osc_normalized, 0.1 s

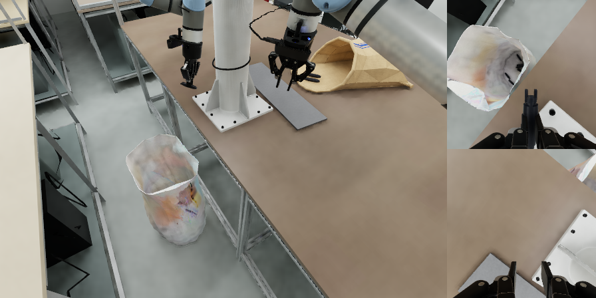R 12 -247 225, -6 7 -100, -56 83 9, 33. L -163 116 94, -25 -6 -97, 77 60 -24, 12. Camera -474 -682 634, 34 57 -75, 85 -52 -2

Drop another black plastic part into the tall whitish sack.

[0.000, 0.000, 0.000, 0.000, 0.000, 0.000, 0.25, -0.123, -0.040, -0.030, -0.011, -0.005, -0.014, 1.00]
